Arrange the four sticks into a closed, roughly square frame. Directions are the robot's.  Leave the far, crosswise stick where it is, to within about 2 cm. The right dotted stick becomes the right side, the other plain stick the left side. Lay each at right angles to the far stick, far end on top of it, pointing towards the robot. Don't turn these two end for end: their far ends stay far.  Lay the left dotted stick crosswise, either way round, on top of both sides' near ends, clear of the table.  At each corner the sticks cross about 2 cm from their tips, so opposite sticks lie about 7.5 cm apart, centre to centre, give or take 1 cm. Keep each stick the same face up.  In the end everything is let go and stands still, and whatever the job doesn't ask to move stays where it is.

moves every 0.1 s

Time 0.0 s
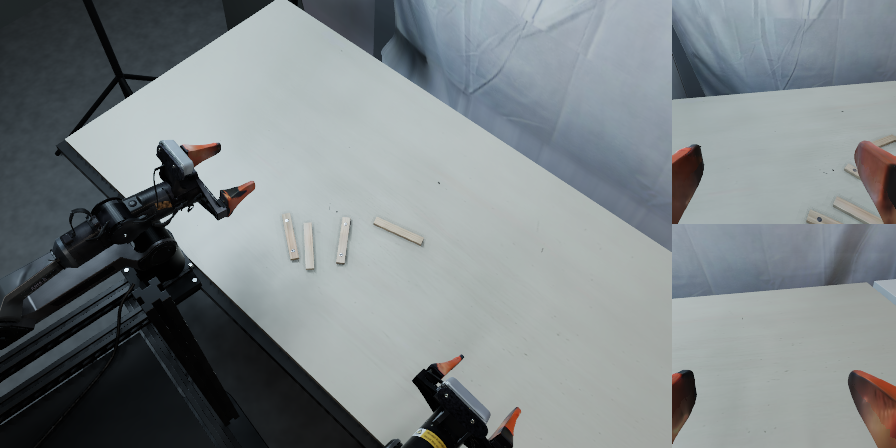C559 R557726313570529565567506426099 L459717413574514566566502425100

R498500504497498504492
R496501508494495507492
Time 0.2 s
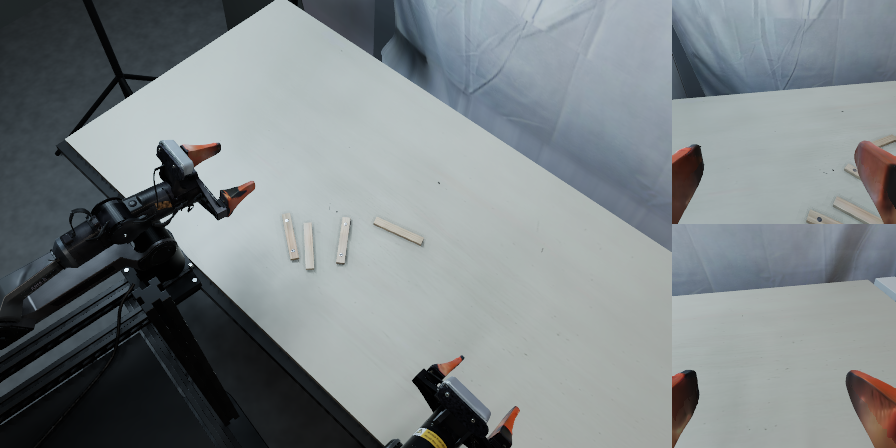C559 R556727313568532565567506426094 L459717413574514566566502425100

R492498517488491513487
R490494525485487517490
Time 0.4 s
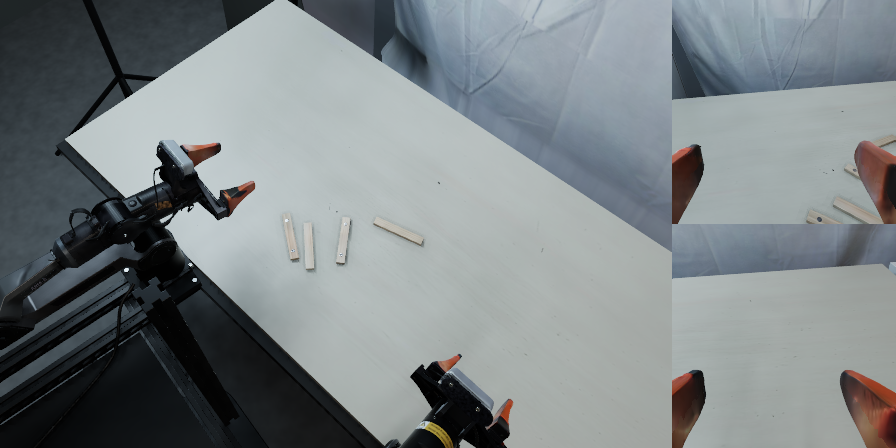C559 R555727316562542566571506430085 L459717413574514566566502425100

R488492536481485519486
R487493545478483519490
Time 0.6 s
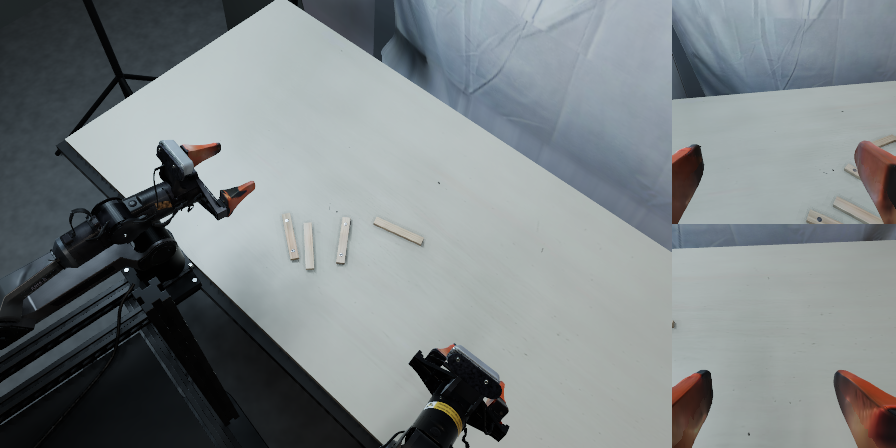C559 R552726322549557566577507437076 L459717413574514566566502425100

R485496555477482517487
R484499561476483515491
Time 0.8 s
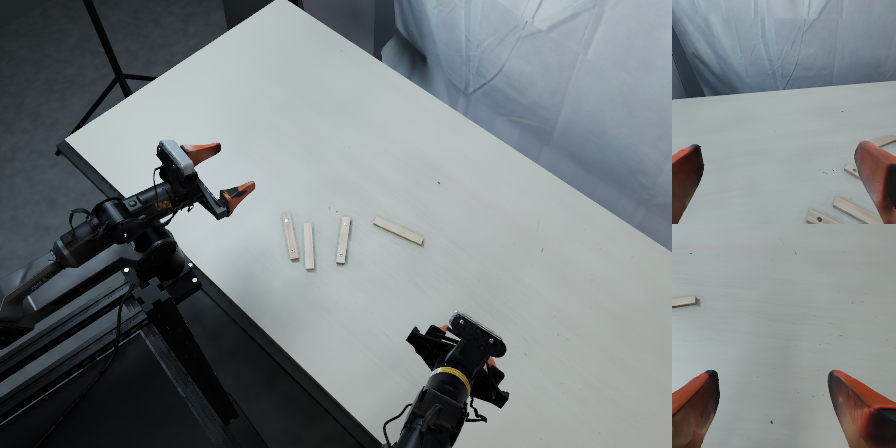C559 R549725331536570562583508444068 L459717413574514566566502425100

R480505566476483511487
R475510569477483509490
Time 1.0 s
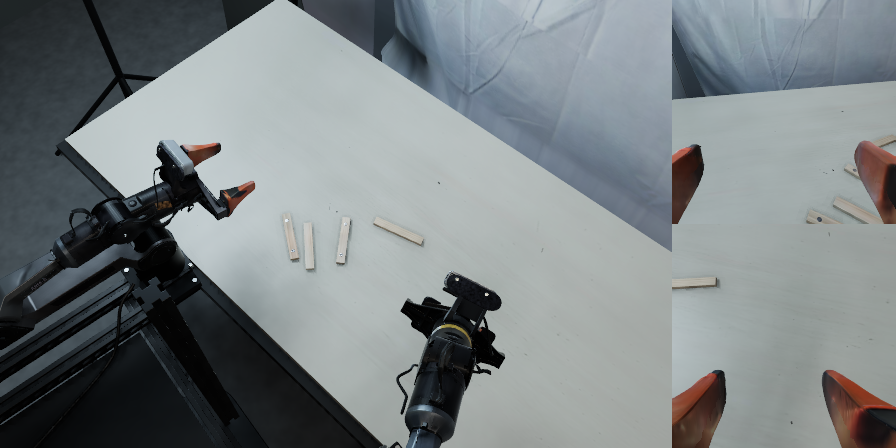C559 R546726342524580555588506452059 L459717413574514566566502425100

R470516568480485506486
R466519566482486504490
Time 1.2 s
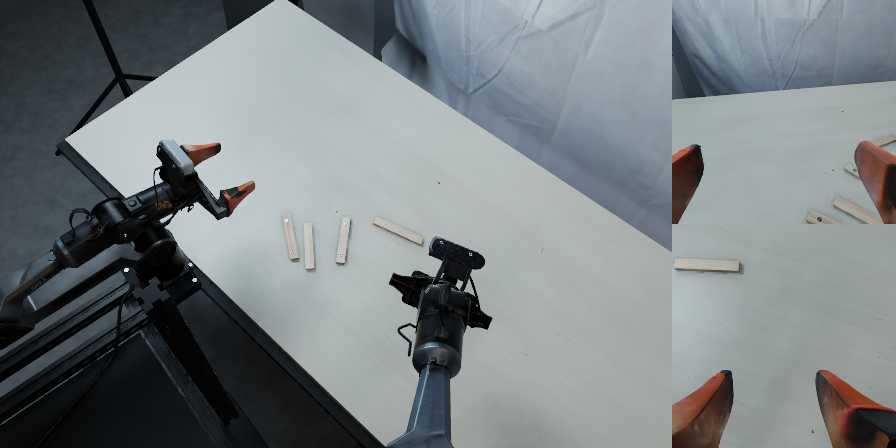C559 R540729353516587546592504460050 L459717413574514566566502425100

R461522561484487502495
R458524559485487501500
